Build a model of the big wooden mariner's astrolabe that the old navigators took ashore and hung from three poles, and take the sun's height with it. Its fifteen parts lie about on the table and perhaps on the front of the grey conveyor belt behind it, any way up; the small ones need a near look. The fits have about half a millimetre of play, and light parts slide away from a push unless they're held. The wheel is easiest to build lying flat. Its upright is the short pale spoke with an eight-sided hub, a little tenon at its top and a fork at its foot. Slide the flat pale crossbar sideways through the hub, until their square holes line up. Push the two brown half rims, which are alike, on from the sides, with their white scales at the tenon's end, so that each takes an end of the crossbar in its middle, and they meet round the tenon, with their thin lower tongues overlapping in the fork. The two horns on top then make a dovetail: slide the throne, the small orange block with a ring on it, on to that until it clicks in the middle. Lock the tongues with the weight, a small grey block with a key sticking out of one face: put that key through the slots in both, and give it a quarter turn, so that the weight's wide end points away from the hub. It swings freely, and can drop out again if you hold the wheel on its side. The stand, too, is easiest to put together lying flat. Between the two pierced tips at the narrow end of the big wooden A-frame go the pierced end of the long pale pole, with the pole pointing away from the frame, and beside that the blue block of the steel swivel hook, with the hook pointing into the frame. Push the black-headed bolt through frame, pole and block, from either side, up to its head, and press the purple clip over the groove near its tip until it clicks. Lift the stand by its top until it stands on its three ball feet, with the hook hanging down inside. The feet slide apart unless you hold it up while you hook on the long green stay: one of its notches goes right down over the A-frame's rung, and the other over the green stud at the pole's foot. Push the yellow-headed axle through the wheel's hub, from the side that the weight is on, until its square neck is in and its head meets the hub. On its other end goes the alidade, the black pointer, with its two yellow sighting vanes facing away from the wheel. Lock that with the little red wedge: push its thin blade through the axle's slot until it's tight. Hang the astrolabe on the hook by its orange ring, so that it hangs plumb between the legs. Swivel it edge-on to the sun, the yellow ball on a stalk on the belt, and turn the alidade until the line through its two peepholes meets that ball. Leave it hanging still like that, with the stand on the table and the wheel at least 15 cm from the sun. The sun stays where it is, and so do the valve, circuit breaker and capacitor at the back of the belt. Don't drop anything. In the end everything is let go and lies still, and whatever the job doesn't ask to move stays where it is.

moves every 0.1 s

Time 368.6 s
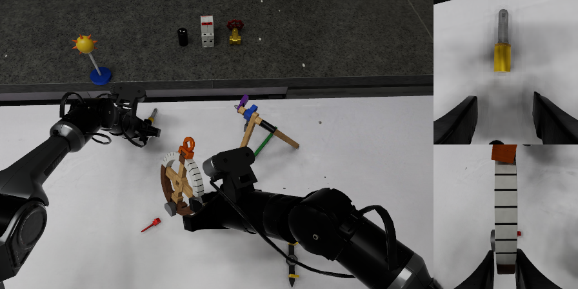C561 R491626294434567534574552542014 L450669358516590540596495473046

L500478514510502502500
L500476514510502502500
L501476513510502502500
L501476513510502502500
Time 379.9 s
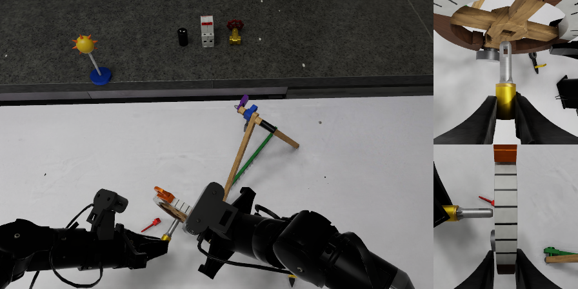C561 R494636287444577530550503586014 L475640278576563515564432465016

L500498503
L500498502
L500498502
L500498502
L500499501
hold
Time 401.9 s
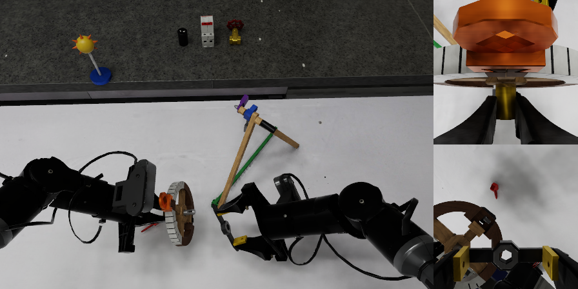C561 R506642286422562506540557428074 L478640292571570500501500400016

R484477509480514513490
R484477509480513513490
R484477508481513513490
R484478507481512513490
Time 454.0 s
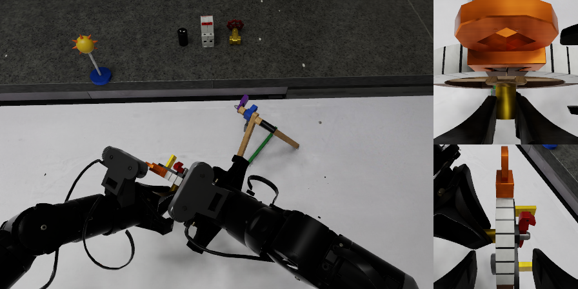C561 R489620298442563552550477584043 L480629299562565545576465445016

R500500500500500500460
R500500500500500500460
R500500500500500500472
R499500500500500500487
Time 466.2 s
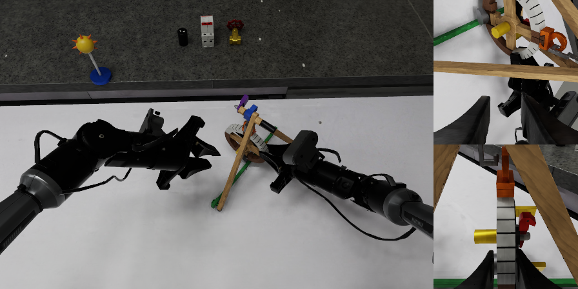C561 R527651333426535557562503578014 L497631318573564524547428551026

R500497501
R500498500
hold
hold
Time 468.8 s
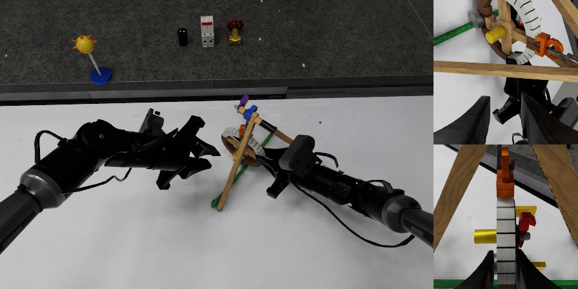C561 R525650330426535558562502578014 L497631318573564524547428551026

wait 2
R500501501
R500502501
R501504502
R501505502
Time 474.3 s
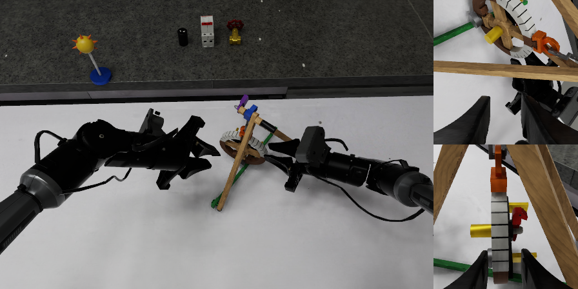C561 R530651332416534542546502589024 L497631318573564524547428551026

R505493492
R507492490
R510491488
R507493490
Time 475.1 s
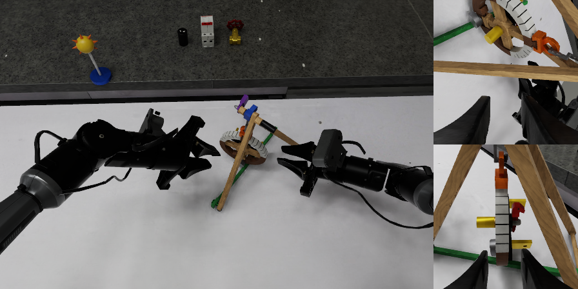C561 R537648328416534542546502589024 L497631318573564524547428551026

R504496492
R503496492
R503495492
R503494491
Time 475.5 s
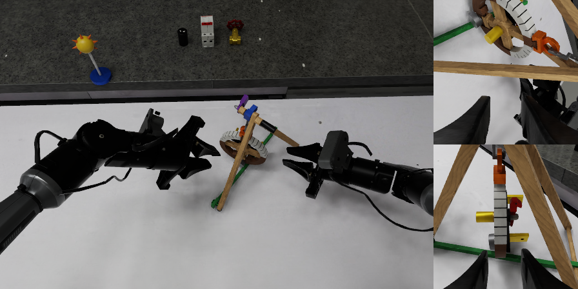C561 R539647327417535543546501589024 L497631318573564524547428551026

R500494492499498502500
R497494493499497503500
R495495494499497503500
R495495494500497503500
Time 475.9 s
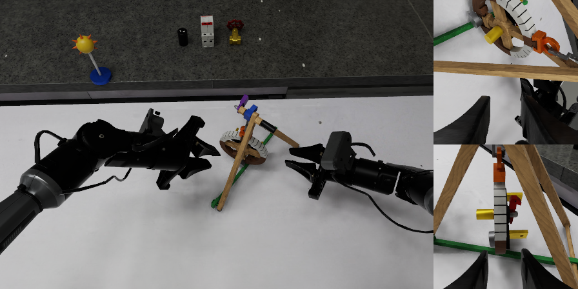C561 R540647327417536543547501588024 L497631318573564524547428551026

R495495495500497503500
R495495495500497503500
R495495495500497503500
R495495495500497503500
R495494495500497503500
R495494496501497503500
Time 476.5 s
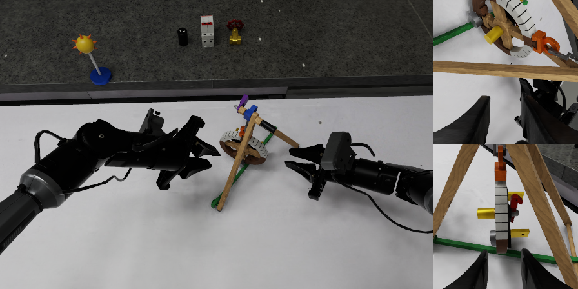C561 R540647326417536543546502589024 L497631318573564524547428551026

R495494496501498504500
R495494496501497503500
R495494496501497503500
R495493496501497503500
R498492495502500502526 L493497501501499501524
R501490494502502501526 L486494502502498501524
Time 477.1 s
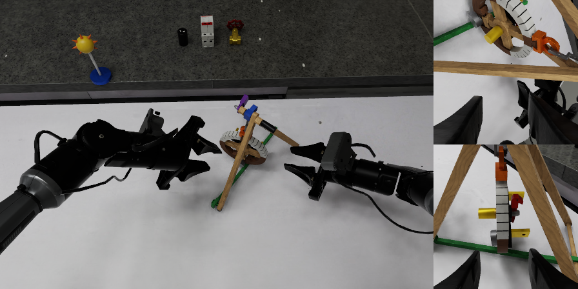C561 R540647326417536543547502588043 L497630317573564525547428551043

R507489493503506499513 L473489502503495502512
R512489494503510497500 L463486504505493503500
R516491495503512496500 L461486504505492503500
R515498500501511495500 L472491504503494502500
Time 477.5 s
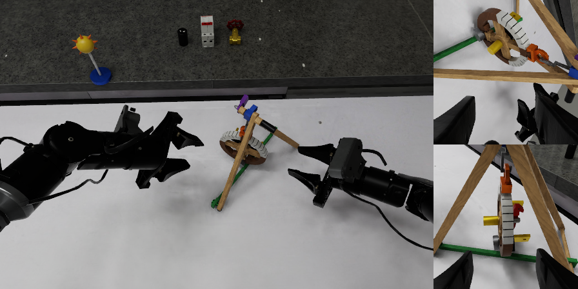C561 R542641321420534549551498586050 L487625318570564532545426550050

R517504503500512494500 L476494502502495502500
R519508505499513493500 L477496501502496502500
R521511506498514492500 L477497501502495502500
R523514509498514491500 L480497502502496502500
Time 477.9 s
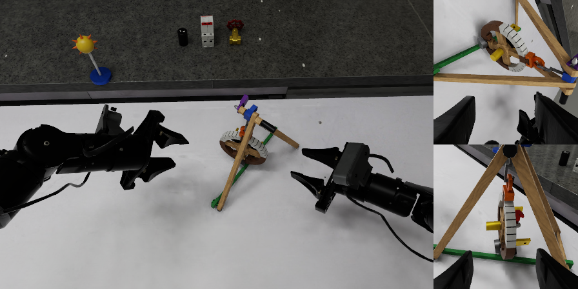C561 R542638318421532553554496584050 L481623317568564536543425551050

R524516511497514491500 L483499502502497503500
R525518513497514490500 L485500503502497503500
R525520514496514490500 L489501502501498502500
R525521514496514490500 L490501502501498502500
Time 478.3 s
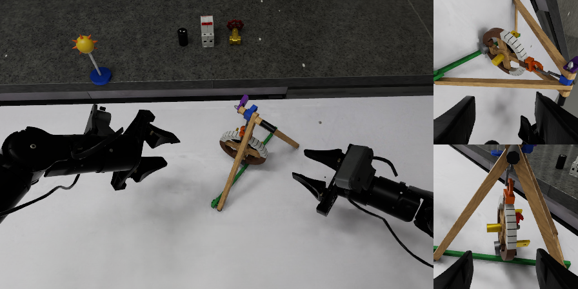C561 R543636317422531554556495583050 L477621317566564539543425550050

R527522514495515490500 L489502502501497502500
R528523515495516489500 L488502503501497502500
R528523515495516489500 L488502503501497502500
R528524516495515490500 L491502504501497502500
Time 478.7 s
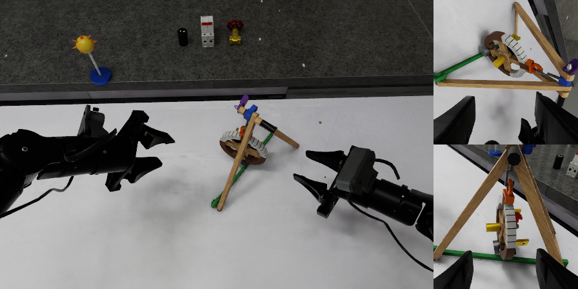C561 R543635316423531556557494582050 L475621317565564540543425550050

R527524517495514490500 L493503504
R526524517495514490500 L495503504
R525524517495514490500 L495504505
R525524517495514490500 L495504505
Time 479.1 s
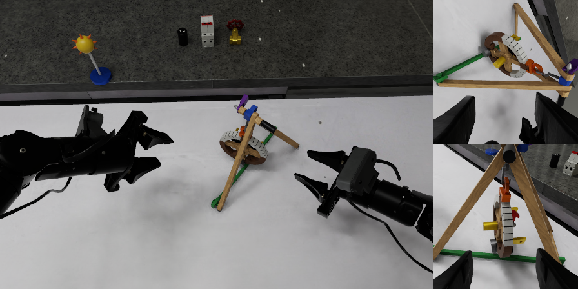C561 R544636317425532558559494580050 L475621317565564541543425550050

R524523515495512490500 L495504505
R521520513495510491500 L496503504
R517517510496508493500 L497502504
R514514508496507494500 L498502503
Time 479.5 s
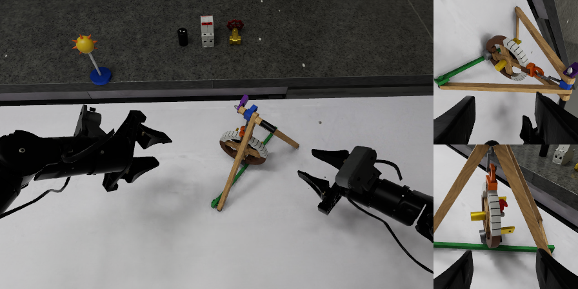C561 R547639319430536562563492577050 L474621317564565542543425550050

R511511506497505495500 L499502502
R508508505498504496500
R505505503499502498500
R502502501
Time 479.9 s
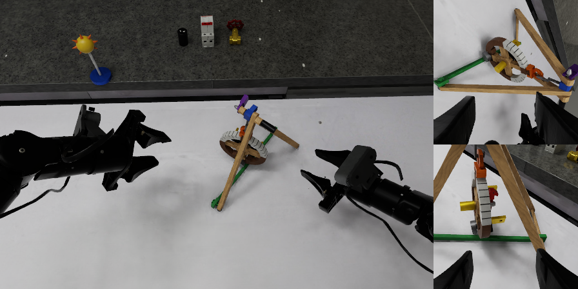C561 R550641320434540563566492575050 L473621317564565542543425550050

hold
hold
hold
hold
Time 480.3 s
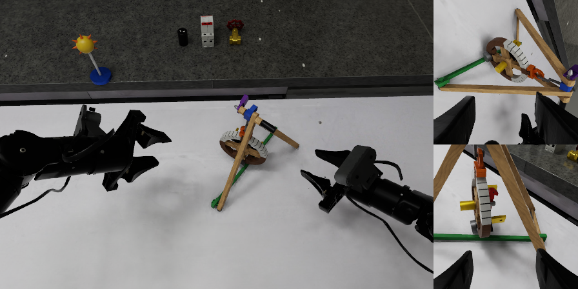C561 R550641320434540563566492575050 L473621318563565542543425550050

hold
hold
hold
hold
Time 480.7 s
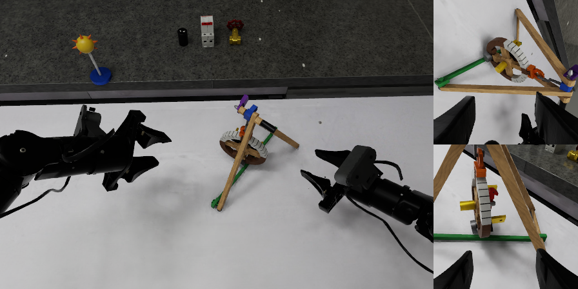C561 R550641320434540563566492575050 L473621318563565542543425550050

hold
hold
hold
hold
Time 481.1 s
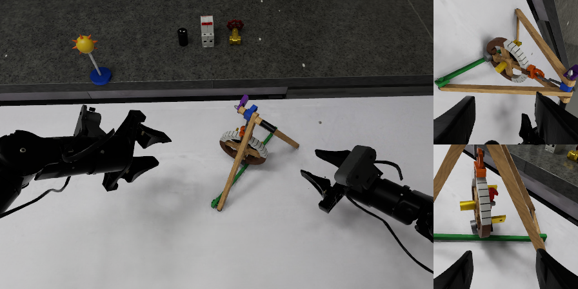C561 R550641320434540563566492575050 L473621318563565542543425550050

done
